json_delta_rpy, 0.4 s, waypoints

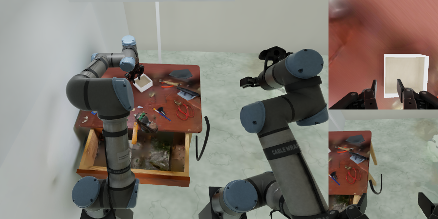R 374 -368 439, 50 0 -87, -2 -100 -2, 88. L 726 200 85, 2 0 -100, 67 -74 1, 40. Camera -171 -31 1068, 56 3 -83, 3 -100 -2

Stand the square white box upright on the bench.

{"left": {"position": {"x": -0.8, "y": 1.6, "z": -48.8}, "rotation": {"roll": -0.2, "pitch": 0.9, "yaw": -0.1}}}
